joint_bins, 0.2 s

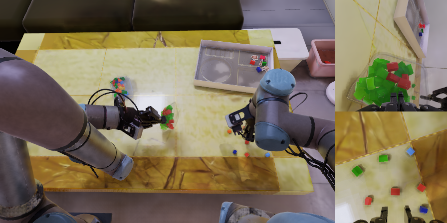R joints 77 -99 140 -130 -90 -85, 349 -245 73, 0 1 -100, -95 30 0, 25. L joints 62 -62 147 -224 -129 -241, 384 56 106, 21 -84 -50, 12 -49 87, 4. Camera 1 -1 857, 49 5 -87, 2 -100 -4

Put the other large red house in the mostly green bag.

129 128 127 129 128 129 75 128 128 128 128 128 128 0
